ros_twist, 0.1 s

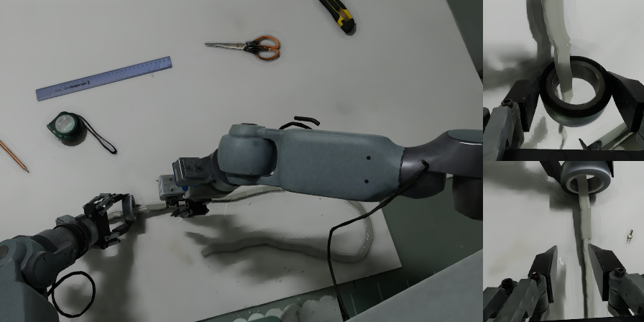R 415 84 67, 13 49 -86, 97 -26 0, 30. L 463 170 29, 27 -60 -75, 83 -26 50, 58. Camera 121 72 1194, 27 -13 -95, -44 -90 0

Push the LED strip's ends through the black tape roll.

right_twist: {linear: {x: -0.098, y: -0.089, z: 0.003}, angular: {x: 0.03, y: -0.01, z: 0.01}}
right_gripper: {position: 0.031}
left_twist: {linear: {x: 0.000, y: 0.000, z: 0.000}, angular: {x: 0.00, y: 0.00, z: 0.00}}
left_gripper: {position: 0.046}
